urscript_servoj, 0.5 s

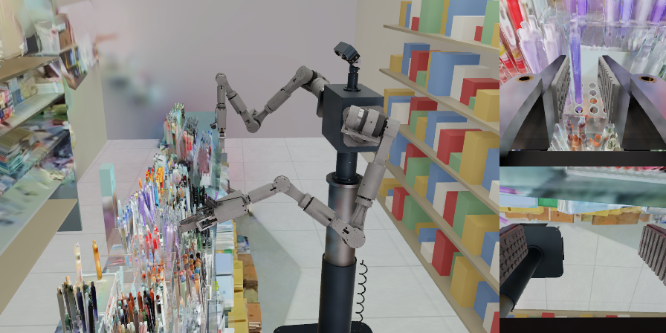R joints -55 76 119 -107 20 147 -1, 458 -420 201, 1 -3 -100, 0 -100 3, 81. L joints 69 88 -97 -107 -1 60 -19, 614 499 236, 92 0 -38, 0 -100 1, 23. Camera 556 1836 912, -10 -93 -34, -99 10 0
servoj([-0.9613, 1.3286, 2.0814, -1.8651, 0.3497, 2.5633, -0.0150]) # right
rq_move(0) # right
servoj([1.2051, 1.5434, -1.6914, -1.8749, -0.0128, 1.0389, -0.3320]) # left
rq_move(183) # left

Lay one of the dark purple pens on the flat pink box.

servoj([1.1601, 1.5228, -1.6988, -1.7952, -0.0367, 1.0030, -0.3226]) # left
